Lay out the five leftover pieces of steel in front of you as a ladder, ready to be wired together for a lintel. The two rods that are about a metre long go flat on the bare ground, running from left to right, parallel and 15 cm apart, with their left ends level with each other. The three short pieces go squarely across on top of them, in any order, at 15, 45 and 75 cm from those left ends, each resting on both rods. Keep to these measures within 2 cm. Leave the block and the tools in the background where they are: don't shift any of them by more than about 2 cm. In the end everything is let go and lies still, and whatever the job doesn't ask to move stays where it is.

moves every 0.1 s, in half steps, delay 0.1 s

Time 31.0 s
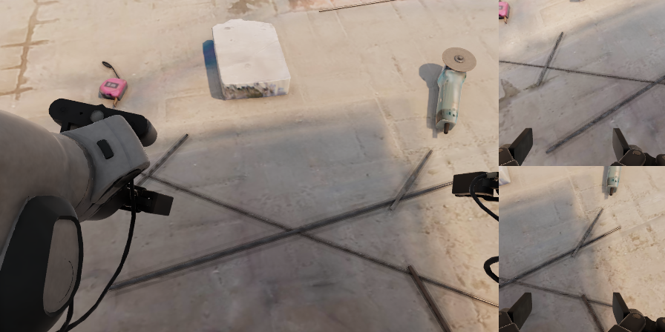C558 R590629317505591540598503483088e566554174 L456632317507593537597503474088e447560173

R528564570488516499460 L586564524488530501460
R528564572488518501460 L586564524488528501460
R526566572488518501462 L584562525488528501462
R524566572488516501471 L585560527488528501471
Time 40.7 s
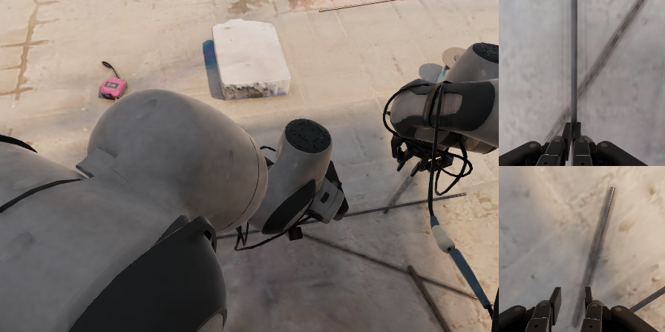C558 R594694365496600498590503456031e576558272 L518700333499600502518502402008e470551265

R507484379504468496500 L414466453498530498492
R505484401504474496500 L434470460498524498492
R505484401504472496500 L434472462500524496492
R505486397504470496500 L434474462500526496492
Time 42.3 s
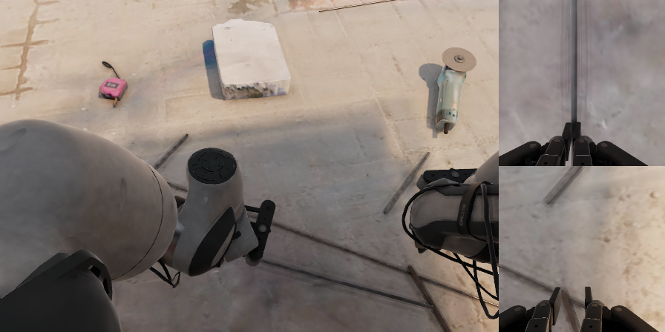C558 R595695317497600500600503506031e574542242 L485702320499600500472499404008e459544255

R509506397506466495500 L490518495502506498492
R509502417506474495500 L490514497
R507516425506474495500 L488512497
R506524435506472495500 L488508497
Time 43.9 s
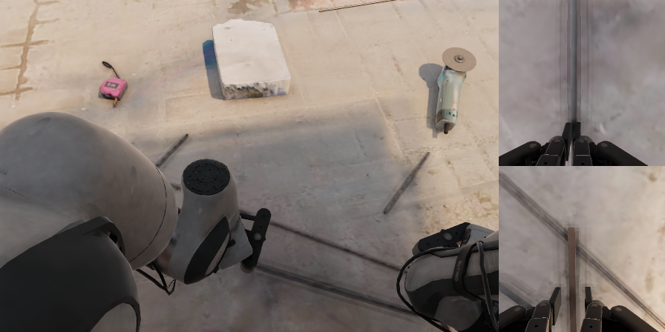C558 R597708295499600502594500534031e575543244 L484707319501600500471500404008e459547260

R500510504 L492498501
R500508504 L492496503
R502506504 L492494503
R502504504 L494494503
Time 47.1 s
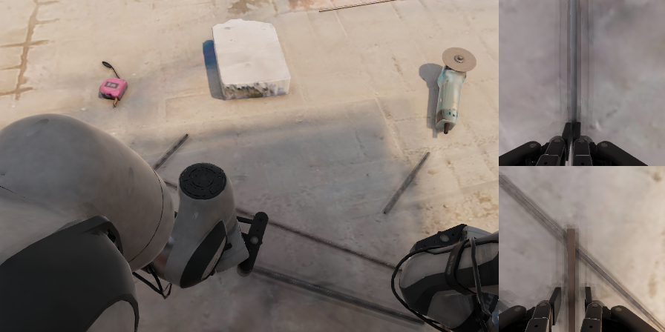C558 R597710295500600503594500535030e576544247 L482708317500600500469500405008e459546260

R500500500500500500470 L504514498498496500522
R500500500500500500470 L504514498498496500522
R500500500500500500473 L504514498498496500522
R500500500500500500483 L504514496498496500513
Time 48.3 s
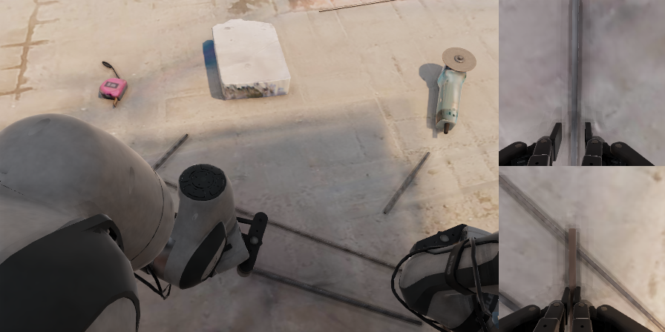C558 R597710295500600503594500535008e576544247 L482708317500600500470500405030e459547260

R500494500 L504500500
R500486500 L504492500
R494468505 L507470505
R489450509 L509450511
R475444514500510502493 L519438530498502500500
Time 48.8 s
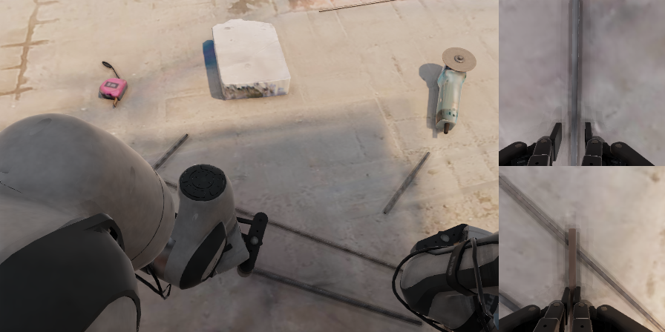C558 R597709296500600503593499536008e576544246 L483708318500600500470500404030e459546260

R463442517498518502493 L526434546
R457450518498524502493 L534448561496506500500
R455458518496528502493 L538464569494506501500
R453466518496530500493 L543482573494506499500
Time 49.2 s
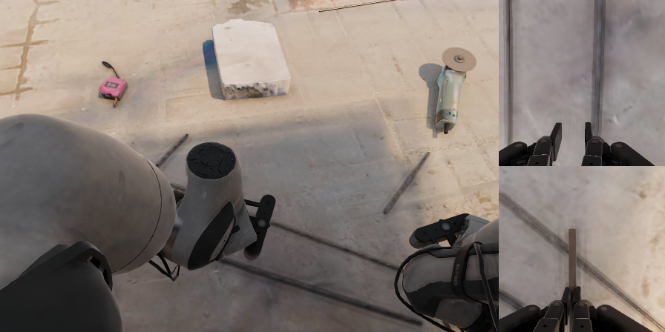C558 R594703299500600504596499528008e574542240 L486700325500600503469502405030e458545256

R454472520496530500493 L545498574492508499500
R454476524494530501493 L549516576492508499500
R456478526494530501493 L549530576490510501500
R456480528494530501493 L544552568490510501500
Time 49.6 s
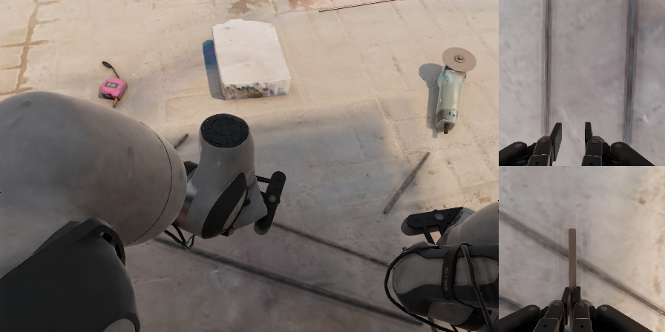C558 R587701302500600504599500514008e572541238 L491697336500600504467503406030e460547260

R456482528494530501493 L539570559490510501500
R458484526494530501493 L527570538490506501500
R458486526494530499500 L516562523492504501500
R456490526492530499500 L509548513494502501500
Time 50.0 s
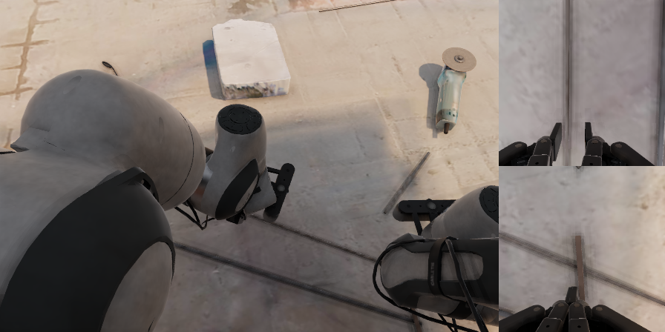C558 R582699307499600504600501499000e570541238 L496704344501600501464501407030e462552270

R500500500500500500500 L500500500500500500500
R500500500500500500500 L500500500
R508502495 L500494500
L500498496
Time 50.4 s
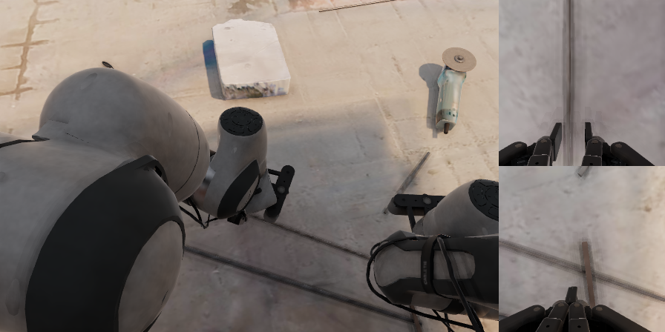C558 R579699309499600504600501494000e569541238 L496707344501600500464501407030e462555273

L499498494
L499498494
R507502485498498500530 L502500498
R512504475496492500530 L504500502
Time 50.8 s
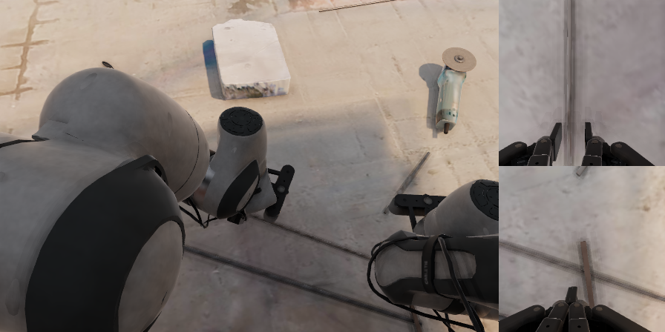C558 R580699308499600504600501494002e570541238 L496707345501600501464501407030e462555273

R520514456492484499527 L506502503498500500500
R525520448492480499519 L507502505
R527524447490478499510 L507502507498502502500
R528524453492478497500 L507502507
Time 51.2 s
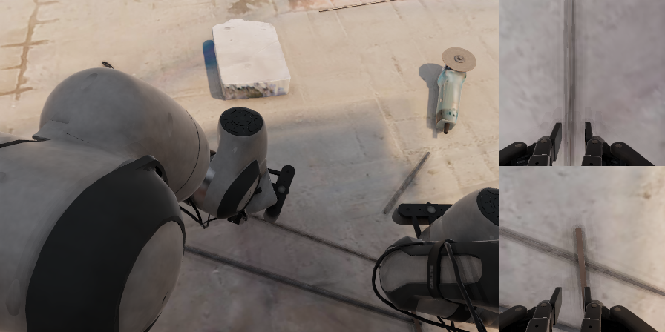C558 R582701303499600501600501499030e570541238 L496707345501600501464501407030e462555273

R521516470494484497500 L507504505
R515518483498488496500 L505504506
R511520491498492498500 L504506504
R509524493500494498500 L503506506
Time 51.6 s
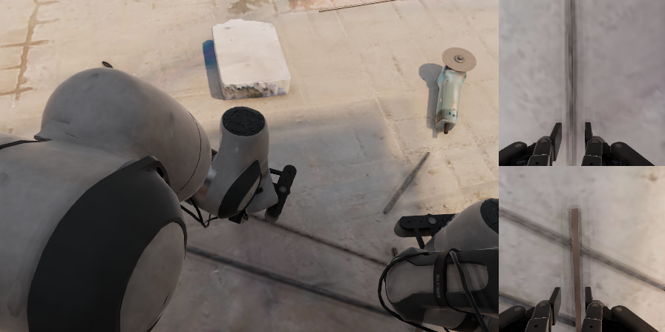C558 R584704299500600498600500505031e571542240 L497707345500600501463501407030e463555273

R510522495 L503506506
R510522495 L502512504
R508520497 L504516504
R508516499 L504520504
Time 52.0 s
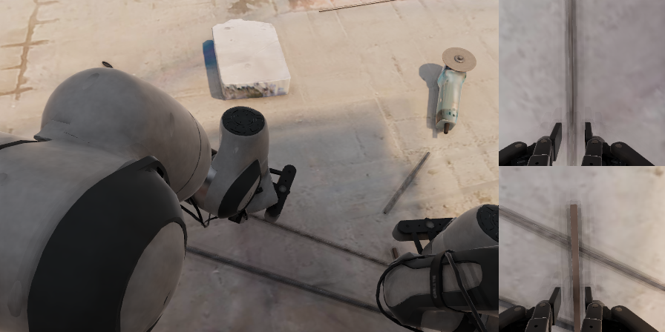C558 R584707298500600499600500505031e572543243 L497707345500600501462501407030e463555273

R508514499 L505522506
R508510501 L505520506
R508508501 L505518508
R508508503 L507516509
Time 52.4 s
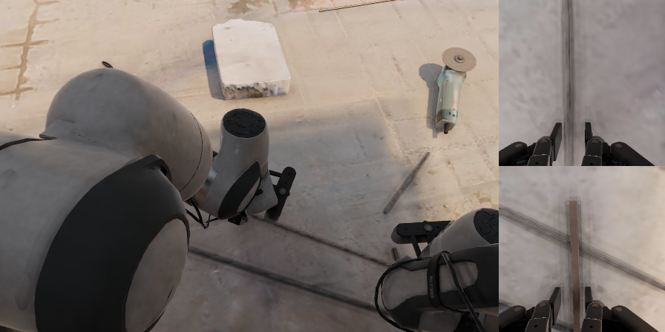C558 R584709297500600499600500505031e573543246 L497708344500600500462500407030e463555274

R508506503 L507514509
R508504503 L507514509
R508502505 L507512509
R508502505 L507512509
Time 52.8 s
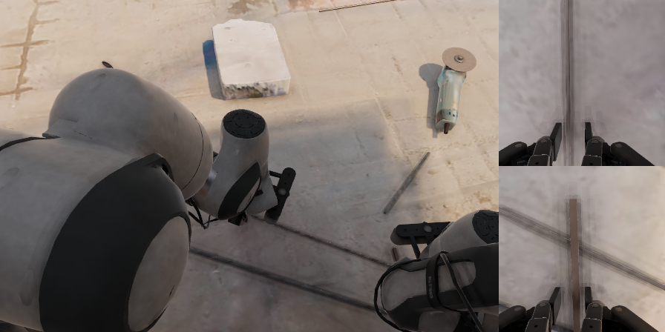C558 R584710297500600498600500506031e573544247 L497709344500600500462500407030e463556275

R507500505 L507510509
R507500505 L507510509
R504500504 L507510509
R504500504 L507510507
R504500504 L507510507
R504500504 L507510507
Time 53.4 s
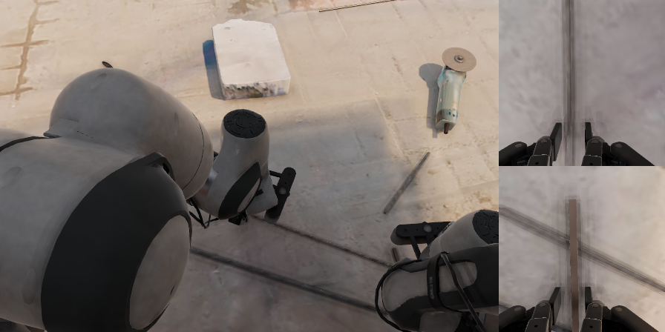C558 R585710297500600499600500506031e573544247 L497709345500600500463500407030e463556275

R504500504 L505508506
R504500504 L505508506
R504502504 L503506506
L503506506
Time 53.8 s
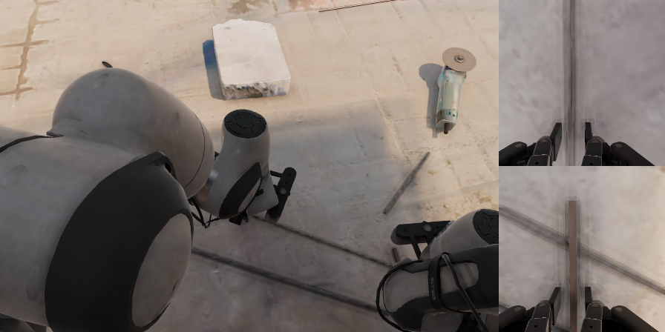C558 R585710298500600499600500508031e573544247 L497709345500600500463500407030e463556275

L503506506
L502506504
L504506504
L504506504
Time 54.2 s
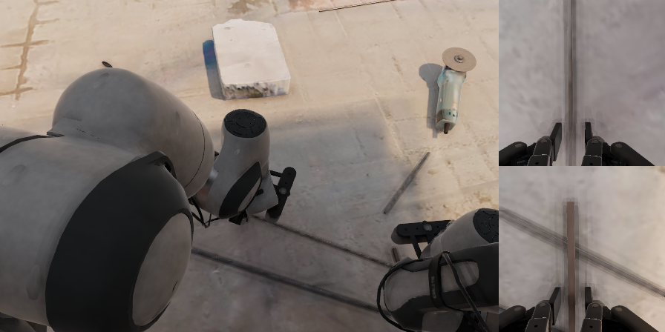C558 R586710298500600498600500508031e574544248 L497709345500600500463500407030e463556275

L502506504
L502504504
L502504504
L502504502
L502504502
L502504502
L502504502
L502504502
L502502502
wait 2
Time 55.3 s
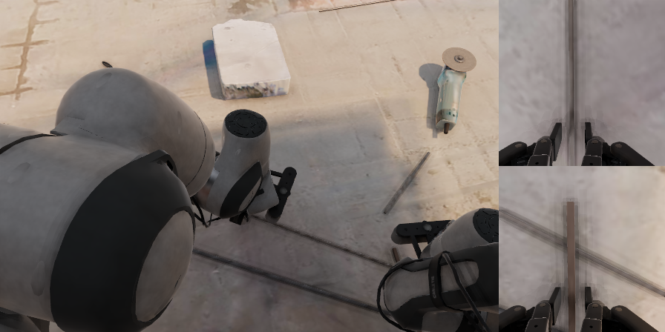C558 R586710298500600498600500508031e574544248 L497710345500600500463500407030e464557276

hold
hold
R498498498498500500470
R498498498498500500470
R500498498498500500472
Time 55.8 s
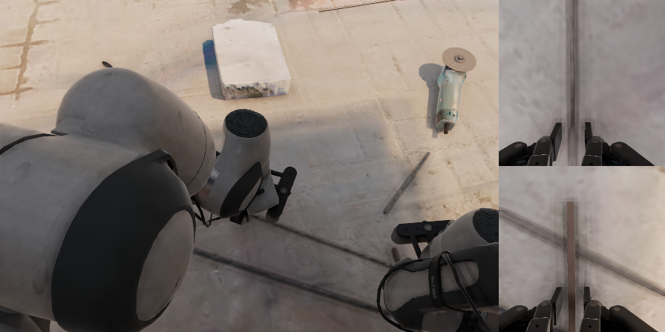C558 R585710298501600498600500507023e574544248 L497710346500600500463500407030e464557276

R500498498498500500482
R500498498498500500491
R500498498498500500493
R500498498498500500493
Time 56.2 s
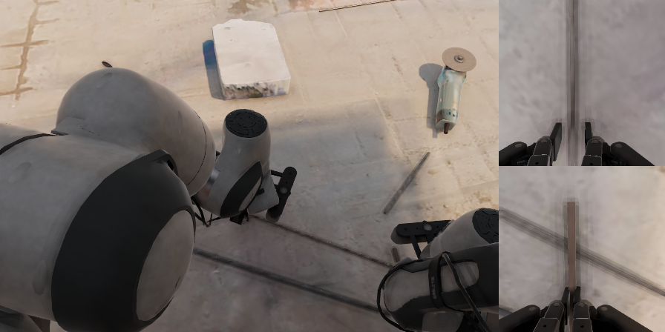C558 R585710298501600498600500507008e574544248 L497710346500600500463500407030e464557276

R500498498498500500493
hold
hold
hold
hold
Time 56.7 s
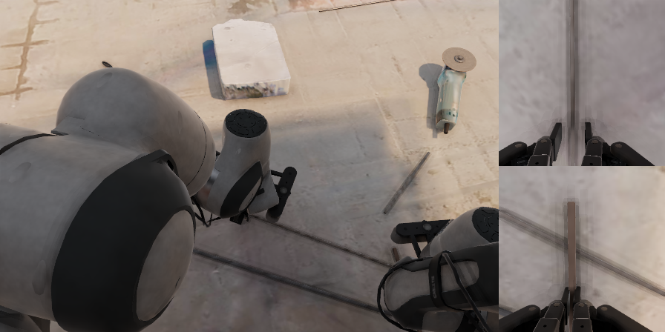C558 R585710298500600498600500508008e574544248 L497710346500600500463500407030e464557276

R498486498 L500502500
R498472498 L500506502
R479454510502506500493 L500504502
R460438522504514500493 L500504502
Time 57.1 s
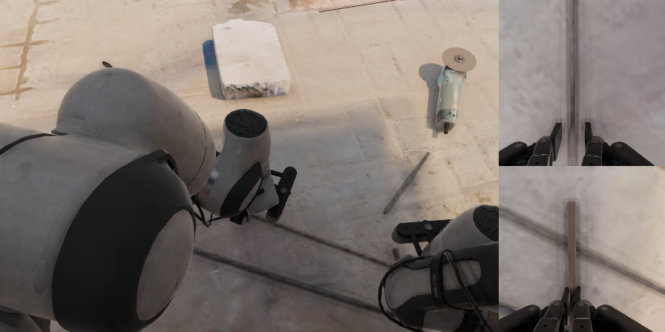C558 R586709297500600496600500507008e573544246 L497710346500600500463500407030e464557276

R435440534506526499493
R419450537506534499493
R428466530504530502493
R434482526504528502493
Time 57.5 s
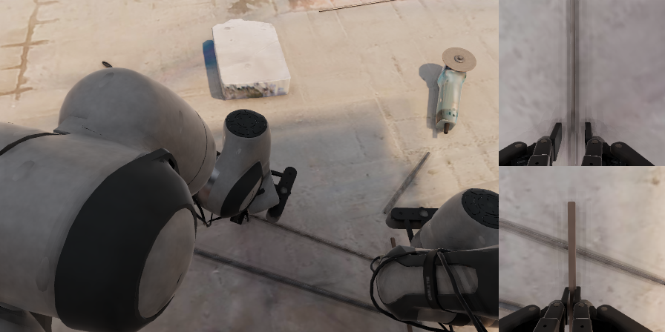C558 R578702302501600498600499495008e570541239 L498711346500600500463500407030e464557277

R444490523502528504493
R448494523502526504493
R452496520502522504493
R458498520502518502493
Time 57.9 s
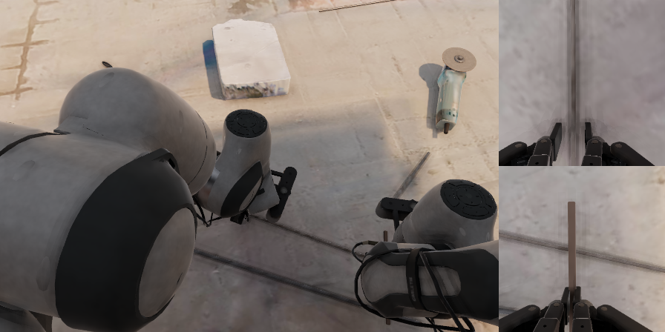C558 R572700305501600499598499482008e568541238 L498711346500600500463500407030e464557277

R461502515500516502493
R465502513500514502493
R469504513500512502493
R469506513500510504493
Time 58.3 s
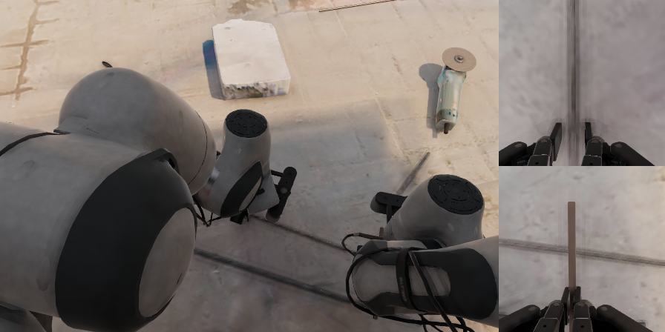C558 R568699307501600499597499474008e567541238 L497711346500600500463500407030e464557277

R469506513500510504493
R473506510500508504493
R477506508500506504493
R478506506
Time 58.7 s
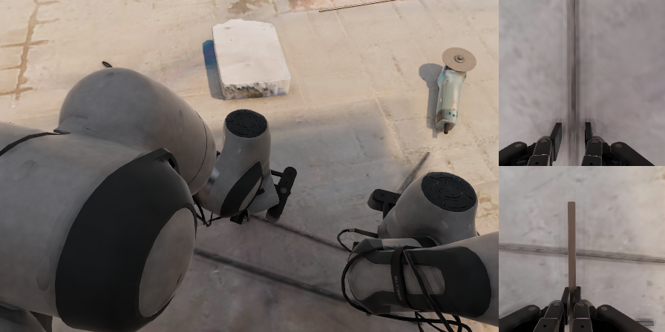C558 R566699308501600500595499470008e567541238 L497711346500600500463500407030e464557277

R480506504
R482506504
R482506504
R482506504
R482506504
R482506504
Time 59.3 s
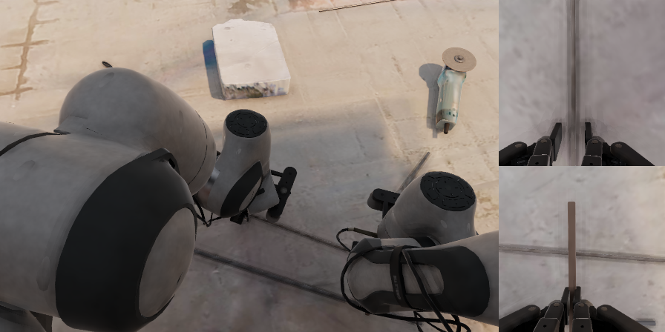C558 R565699308501600500595499469008e567541239 L497711346500600500463500407030e464557277

R484506505
R490506505
R496504504
hold
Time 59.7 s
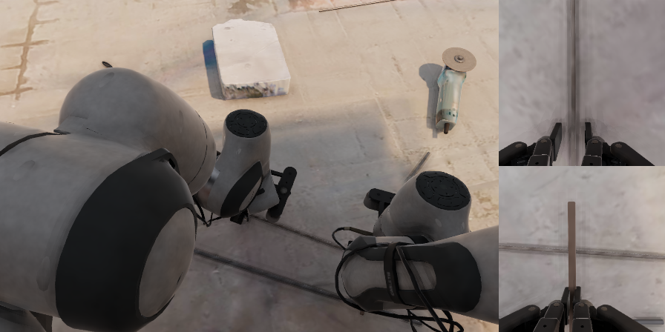C558 R563700308500600499595500468008e566541240 L497711346500600500463500407030e464557277

hold
hold
hold
hold
hold
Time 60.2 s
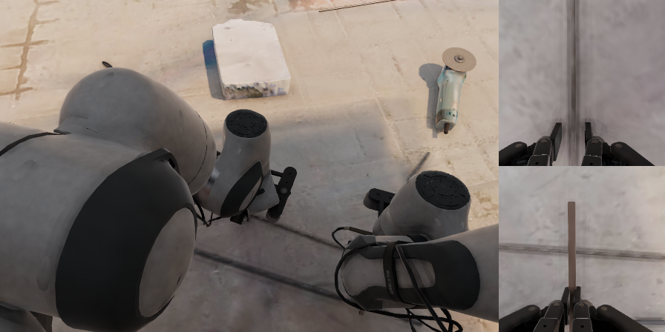C558 R563700308499600499595500468008e566542240 L497711346500600500463500407030e464557277

L500500498498500500470
L500500498498500500470
L500500500498500500472
L502500500500500500482
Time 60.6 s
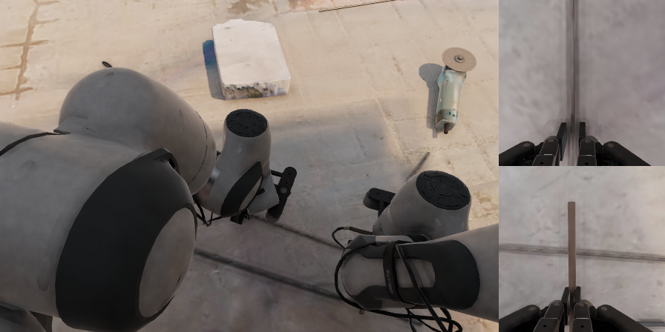C558 R563700309499600500595501469008e566542240 L497711346499600500463499407013e464557277

L502500500500500500491
L500502498500500500494
L500502498500500500494
L500502498500500500494
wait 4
R500500500 L500494498
R496500502 L500486498
R489500507 L500480502
R483500510 L501476506500498498494
R477502514 L501474514500496498494
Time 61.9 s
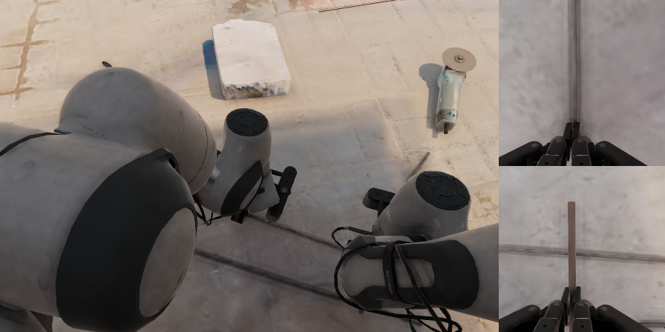C558 R563700309499600500595501469008e566542240 L497711346499600499463499407005e464557277

R474504518 L502472522500492498494
R474508520 L500474528500490498494
R476512520 L501478532500488498494
R479520516 L500484528500490498494
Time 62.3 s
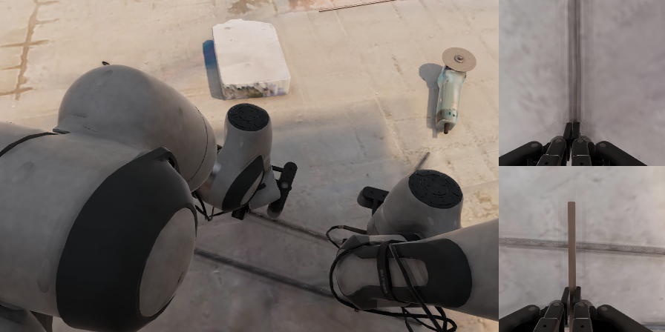C558 R560700310499600500595501470008e566542242 L497709348499600499465499406005e464557277

R485526513 L502492524500492496494
R489530511 L503498516498494496494
R491530509 L505502512498496496494
R493526509 L505500510
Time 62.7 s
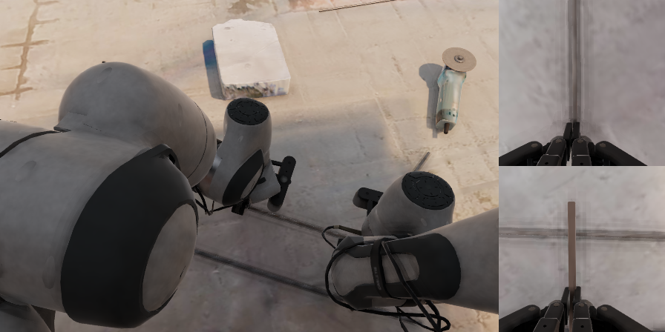C558 R559703311498600500595502469008e566543246 L497709350498600499468499405005e464558278

R495522510 L505498510
R497520510 L505498510
R497518510 L503496508
R499518508 L503498508
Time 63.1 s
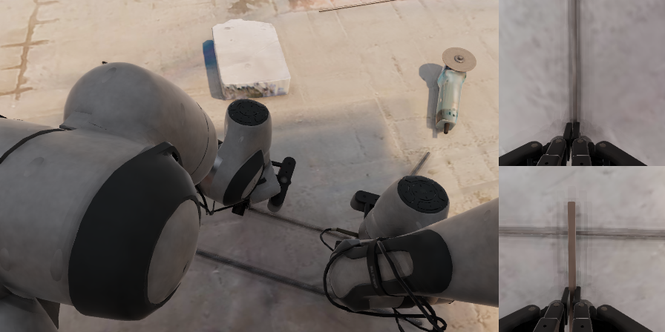C558 R558707311498600500595502469008e566545250 L497710351498600499468498405005e464559279

R499516508 L503496508
R499512508 L503496508
R499508510 L503496508
R499504510 L503496508
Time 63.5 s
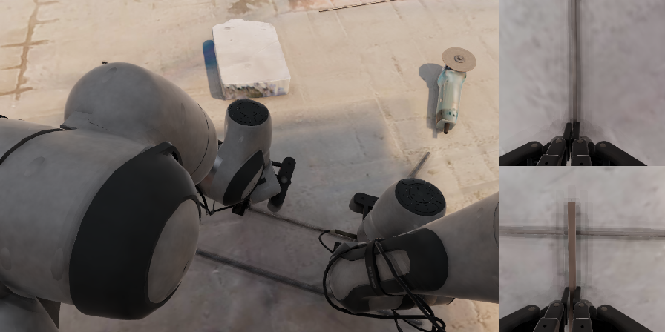C558 R558709311498600500595502469008e566546252 L497711351498600499468498405005e464559279

R501502508 L503496508
R501502508 L503496508
R501502508 L502498504
R501502508
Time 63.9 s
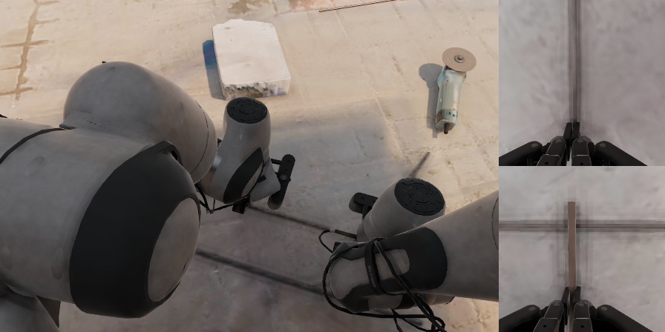C558 R558709311498600500595502469008e566546253 L497710352499600499469499405005e464559279

R499502508 L504498498
R499502508 L504498496
R499502506 L504498496
R500500504 L504498496
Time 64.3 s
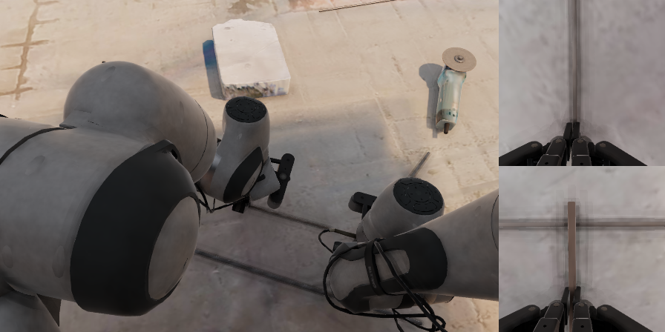C558 R558709312498600500595501469008e566546253 L497710352499600499470499405005e464559279

L504498496
L504498496
L504498496
L504498496
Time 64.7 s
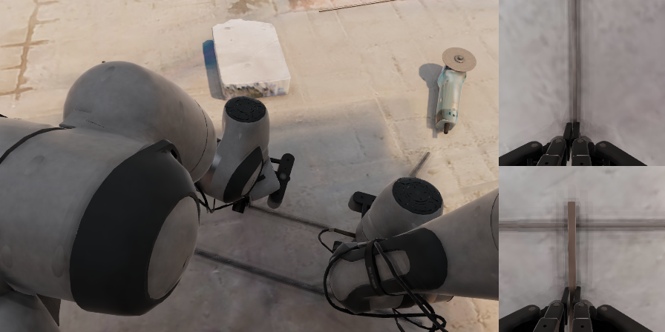C558 R558709312499600500595501469008e566546253 L497710352500600499470499405005e464559279

L502498496
hold
hold
hold
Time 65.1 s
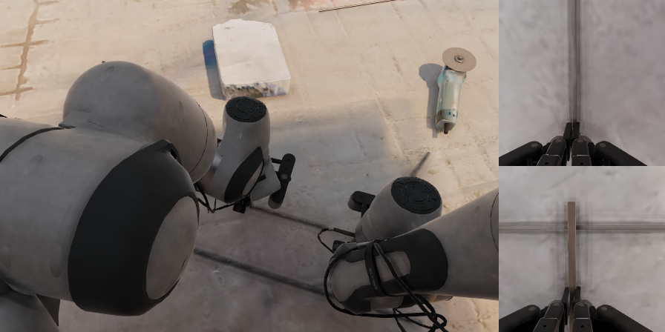C558 R558709312499600500595501469008e566546253 L498710352500600499469499405005e464559279

L496498498
L496498498
R500500498498498498523 L498498498500500500525
R500500498500498498523 L498498498500498500525
R500500498498500498521 L498498500500498500524
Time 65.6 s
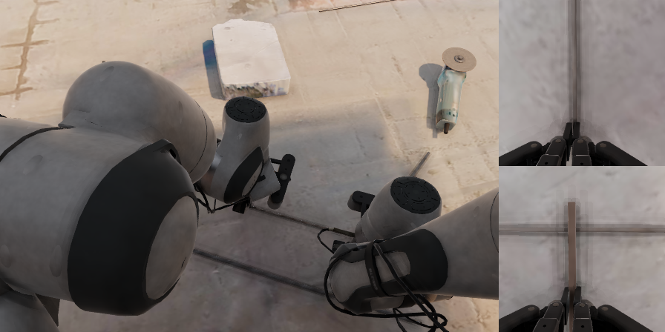C558 R558709312500600500595500469014e566546253 L497710352500600498469499405010e463559279

R500500498498500500512 L498498500502498500515
L498498498502500502506
L500498498
R500500496
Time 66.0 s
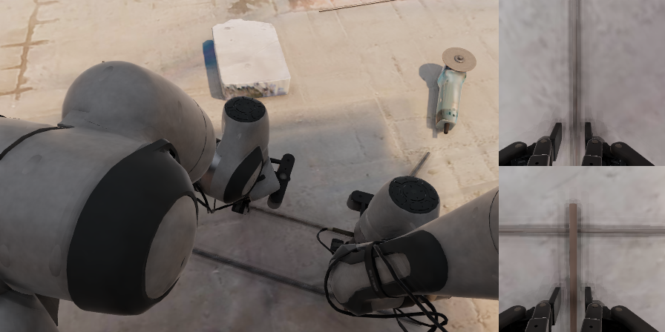C558 R558709312500600500595500469031e566546253 L497710352500600498469499405030e463559279

R502502496
R500500496
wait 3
R500490496 L498486500
R500480498 L498472500
R507460507 L483452510500492502500
R516438517500502500500 L467436513500484502500
R531432537502506500500 L446438521498470502500
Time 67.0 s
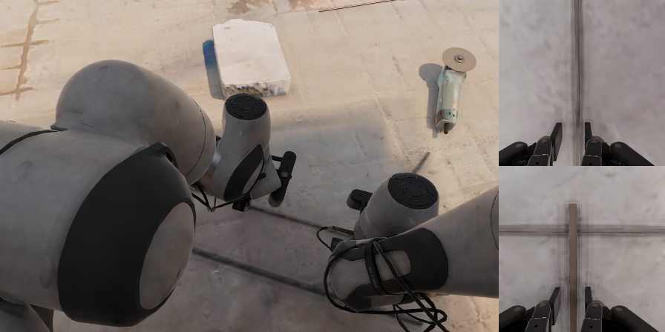C558 R558708313500600499595499469031e566546252 L498707353500600500469500405029e463558277

R545432552502510502500 L428446526498460500500
R540450543502510502500 L439466517496464500500
R546464548500510502500 L435480520496462500500
R549476554500510502500 L436488522494458501500
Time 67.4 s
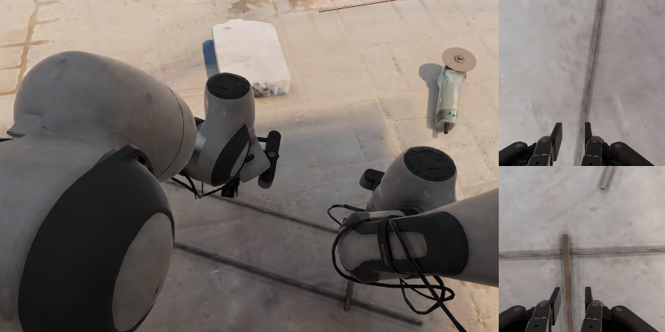C558 R564699320501600500593499464031e567544247 L489698357499600502484502401029e460554273

R538484545500508502500 L449494517494464499500
R543492554500510502500 L444494525494462499500
R547498560498510502500 L439494534496458498500
R539502551498508502500 L450494530496464498500
